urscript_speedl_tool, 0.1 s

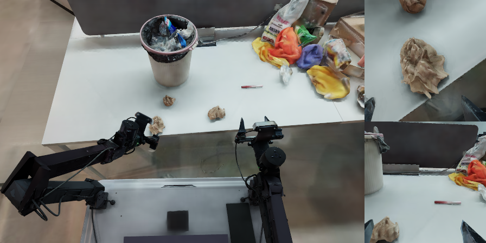R 271 693 395, -7 0 100, 100 0 7, 88. L -153 812 406, 33 68 66, 89 0 -45, 88. Camera 867, 0 87 49, 100 0 0

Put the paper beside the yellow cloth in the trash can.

speedl(in_tool([0.000, 0.000, 0.000, 0.00, 0.00, 0.00]), a=5) # right
rq_move(0) # right
speedl(in_tool([0.006, 0.014, 0.059, 0.00, 0.00, 0.00]), a=5) # left
rq_move(0) # left
